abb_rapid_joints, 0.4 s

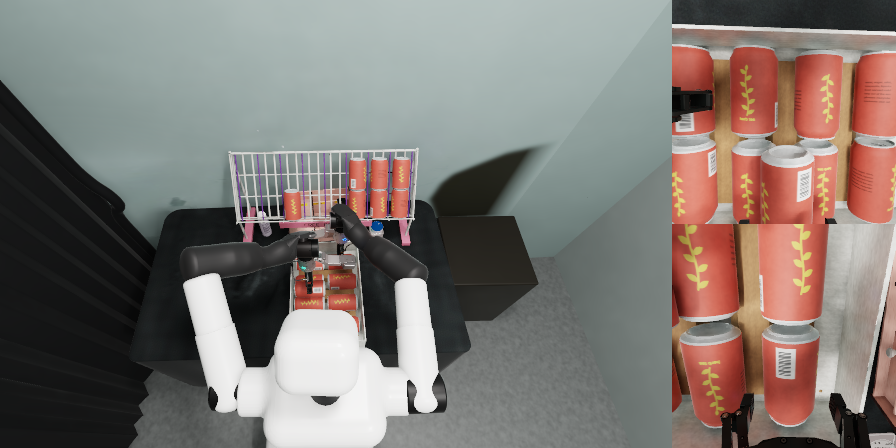R joints 91 4 -118 -43 36 32 66, 538 -34 100, 0 0 -100, 100 5 0, 72. L joints -116 18 128 -95 -69 48 -38, 403 75 147, 0 0 -100, -100 -5 0, 72. Camera -101 -23 1324, 54 0 -84, 1 -100 0
T_ROB_R: MoveAbsJ [90.9,3.7,-117.8,-42.9,36.4,32.4,65.5], vmax, fine, tool0;
T_ROB_R: g_MoveTo 71.8;
T_ROB_L: MoveAbsJ [-116.4,18.4,128.3,-94.8,-68.9,48.3,-37.6], vmax, fine, tool0;
T_ROB_L: g_MoveTo 71.6;

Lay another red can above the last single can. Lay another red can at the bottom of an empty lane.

T_ROB_R: MoveAbsJ [86.3,1.6,-118.5,-38.0,36.1,29.9,63.6], vmax, fine, tool0;
T_ROB_R: g_MoveTo 72.4;
T_ROB_L: MoveAbsJ [-111.2,17.5,128.9,-93.6,-68.8,47.5,-33.2], vmax, fine, tool0;
T_ROB_L: g_MoveTo 72.4;
